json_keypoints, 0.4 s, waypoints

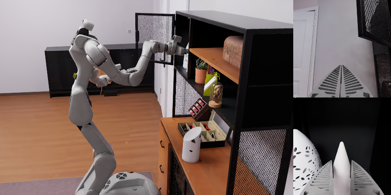R 620 87 627, 98 10 -19, 10 -99 0, 54. L 304 674 382, 96 9 25, 9 -100 0, 0. Base. Camera -197 -1864 1039, 21 92 -34, 97 -22 0
{"right": {"points": [502.6, 75.0, 650.2, 616.1, 123.6, 627.3, 623.6, 50.3, 627.6]}, "left": {"points": [188.1, 663.7, 351.7, 304.5, 664.2, 382.2, 302.7, 684.2, 382.2]}, "base": [0.0, 0.0, 0.000]}

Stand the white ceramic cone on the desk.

{"right": {"points": [503.1, 73.5, 652.4, 618.7, 101.6, 629.6, 622.0, 68.8, 629.7]}, "left": {"points": [188.0, 663.6, 351.4, 304.5, 664.1, 381.9, 302.7, 684.1, 381.9]}, "base": [-0.1, -0.1, 0.000]}
